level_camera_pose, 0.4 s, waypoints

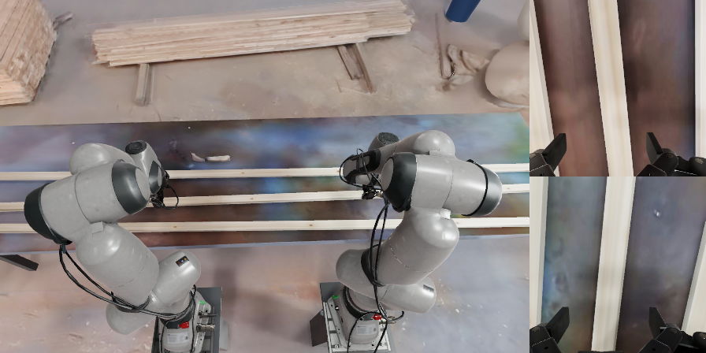R 410 1108 634, 1 100 2, 15 2 -99, 89. L -421 1106 593, -2 100 1, 6 -1 100, 89. Camera 1178, 0 85 53, 100 0 0
R603777408501600502515502401089 L395777398498600501506499600089

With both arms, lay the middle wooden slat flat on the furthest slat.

R605782411500600500505500400089 L393781401500600500495500600089
